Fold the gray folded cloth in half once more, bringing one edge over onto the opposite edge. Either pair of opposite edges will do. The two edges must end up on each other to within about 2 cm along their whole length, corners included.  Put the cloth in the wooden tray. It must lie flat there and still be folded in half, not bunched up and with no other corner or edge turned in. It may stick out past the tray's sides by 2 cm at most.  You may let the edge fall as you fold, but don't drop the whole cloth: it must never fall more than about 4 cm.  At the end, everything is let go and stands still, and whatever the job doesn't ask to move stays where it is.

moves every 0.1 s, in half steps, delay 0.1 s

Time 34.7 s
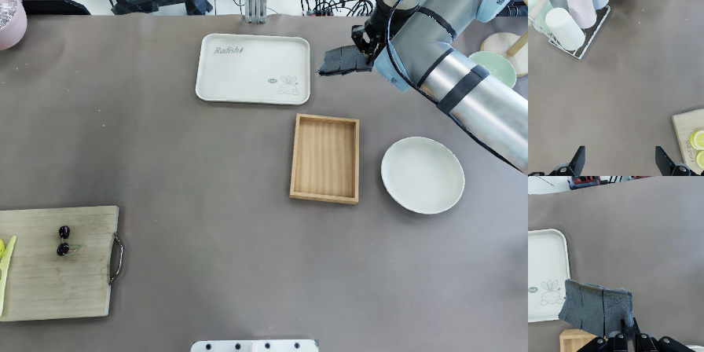C570 R564664382500600500599500485009 L287636308499600510598502481088

R499496502
hold
hold
hold
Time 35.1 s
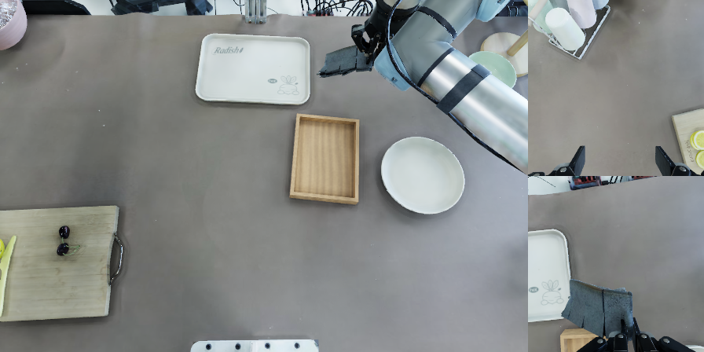C570 R564664382500600500599500485009 L287636308499600510598502481088

R498498499500498500491
R494500494500492500491
R490502485500480500491
R482504474500468500491
R478510461498454499491
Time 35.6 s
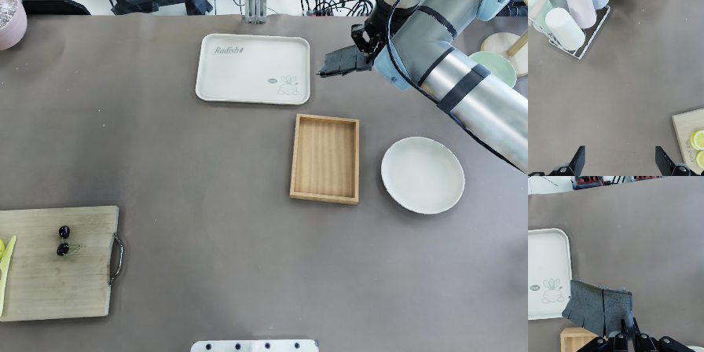C570 R563663381500600501600500490009 L287636308499600510598502481088

R472516446498442499491
R468516437498430499491
R463518428498420499491
R460518422498412499491
